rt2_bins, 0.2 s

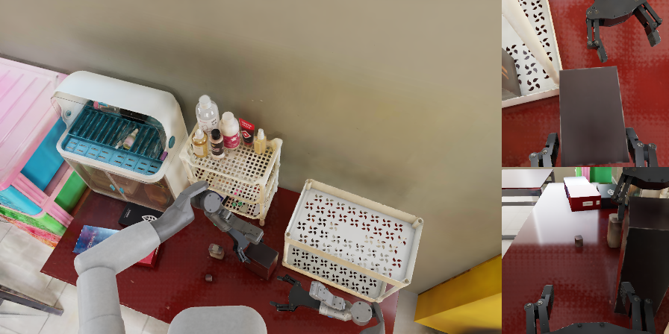R 265 -115 105, 31 94 -17, 95 -32 0, 72. L 386 -45 141, -34 -54 -77, -84 54 -1, 72. Camera 34 -49 1290, 50 1 -87, -1 -100 -2

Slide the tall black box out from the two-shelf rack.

0 128 128 128 128 128 128 0 127 128 128 128 128 127 146
